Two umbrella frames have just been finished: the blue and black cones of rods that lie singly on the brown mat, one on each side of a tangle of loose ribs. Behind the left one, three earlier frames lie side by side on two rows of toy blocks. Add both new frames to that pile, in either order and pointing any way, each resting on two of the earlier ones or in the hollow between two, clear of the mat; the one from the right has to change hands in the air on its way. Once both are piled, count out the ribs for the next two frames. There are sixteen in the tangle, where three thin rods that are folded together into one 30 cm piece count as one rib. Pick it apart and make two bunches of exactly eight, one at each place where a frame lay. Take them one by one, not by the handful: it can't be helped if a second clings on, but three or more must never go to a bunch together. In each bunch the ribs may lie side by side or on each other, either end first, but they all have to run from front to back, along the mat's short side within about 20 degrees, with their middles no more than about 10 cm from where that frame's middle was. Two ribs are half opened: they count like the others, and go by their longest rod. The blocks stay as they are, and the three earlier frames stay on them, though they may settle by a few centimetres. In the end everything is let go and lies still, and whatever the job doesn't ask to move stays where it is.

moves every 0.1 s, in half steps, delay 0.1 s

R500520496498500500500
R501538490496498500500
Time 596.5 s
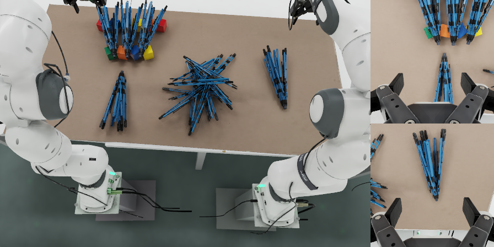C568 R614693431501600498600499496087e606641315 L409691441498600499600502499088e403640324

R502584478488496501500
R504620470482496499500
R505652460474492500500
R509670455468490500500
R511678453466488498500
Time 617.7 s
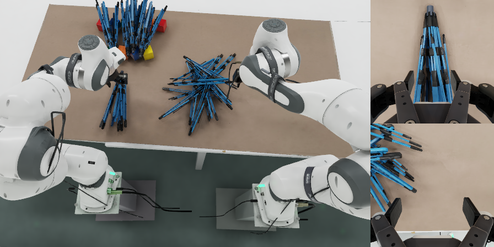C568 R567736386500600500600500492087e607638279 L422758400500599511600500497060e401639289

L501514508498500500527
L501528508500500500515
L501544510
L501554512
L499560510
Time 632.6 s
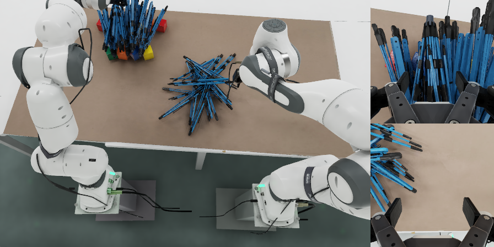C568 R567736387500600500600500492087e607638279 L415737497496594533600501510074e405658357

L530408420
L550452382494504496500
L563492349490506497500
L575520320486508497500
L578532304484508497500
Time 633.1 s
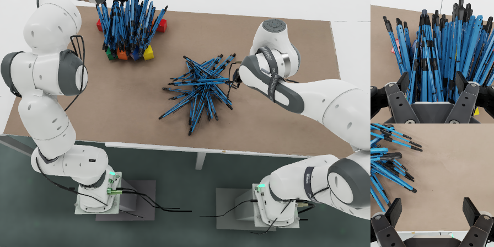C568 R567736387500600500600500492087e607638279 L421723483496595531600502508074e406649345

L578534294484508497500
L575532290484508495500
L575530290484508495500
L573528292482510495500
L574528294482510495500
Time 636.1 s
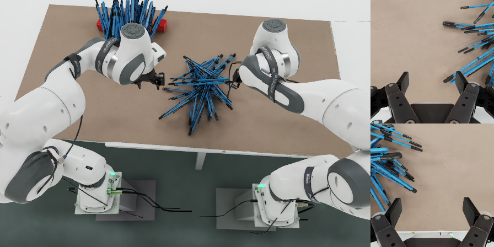C568 R567736387500600500600500492087e607638279 L464735385501600503600500492074e401640284

L500502504
R484500505502512500465 L500502504
R471498512504524500465
R452498524508552499465
R438498534510574501482 L504502502
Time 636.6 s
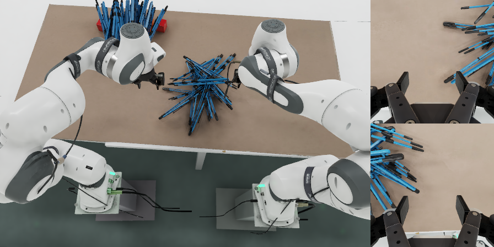C568 R565736387500600501599500485062e606638279 L463735385501600503600499492074e401640284

R431500543512594501500 L504502502
R427500549512604501500 L504502502
R426504553512610503500 L504500502
R426506555510612503500
R424506558510610503500
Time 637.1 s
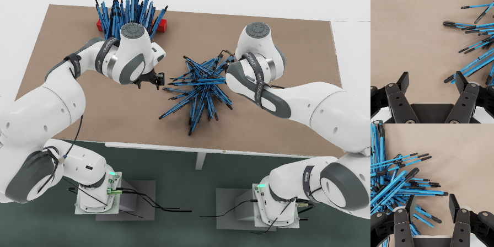C568 R553734390503599510571505430052e601638279 L463736385501600503600500492074e401640284

R424506560510610503500 L502498502
R430506561510596501500 L502498502
R438506561510584499500 L502496502
R452520558506556498500
R464532555504534498500
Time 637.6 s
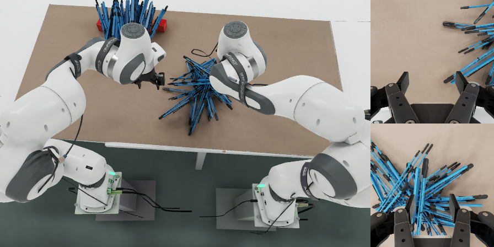C568 R540734395507599514513513402052e596638287 L464736385501600503600499492074e402640284

R479544550502516496500
R491552545502508496500
R497552538
R496550534
R498550530
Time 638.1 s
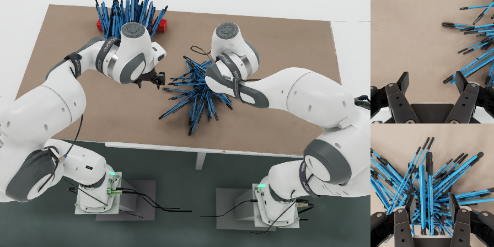C568 R538741399508599513502513401052e594638295 L464735385501600503600499492074e402640284

R500550528
R502550526
R502550524
R502538522
R499528520
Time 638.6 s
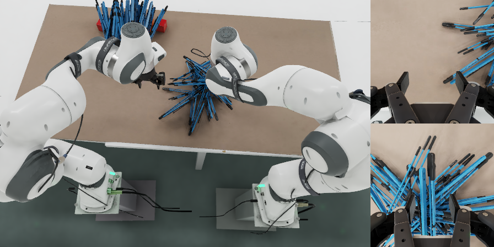C568 R538748401509599513502513401052e594638299 L464735385501600503600499492074e402640284

R499518518
R497512518
R497512518
R499512518
R497512516
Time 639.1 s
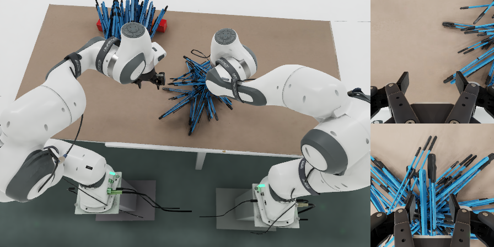C568 R539749402509599513502513401052e594639300 L464736385501600502600499492074e402640284

R495510512
R495504510
R495498508
R496496504
R500496500
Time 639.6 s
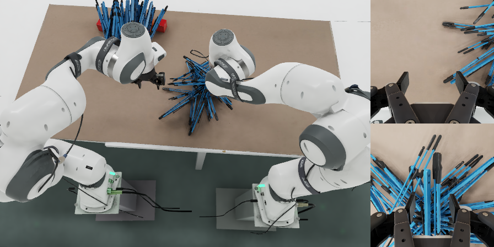C568 R538751403510598514502514401052e593639303 L464735385501600502600499492074e402640284

R502496498
R504498496
R504498496
R504498496
R504498496
R504498498
R502498498
hold
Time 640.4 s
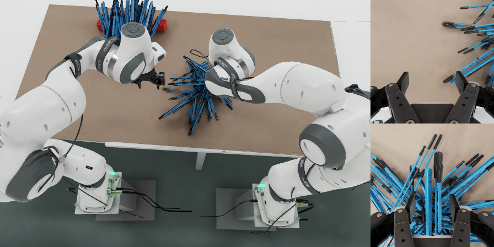C568 R538751404510598514502514401052e593639303 L464735385501600502600499492074e402640284

hold
R502496498500500500460
R502496498500500500460
R502496498500500500460
R502498498500498500464
R502480498500498500476
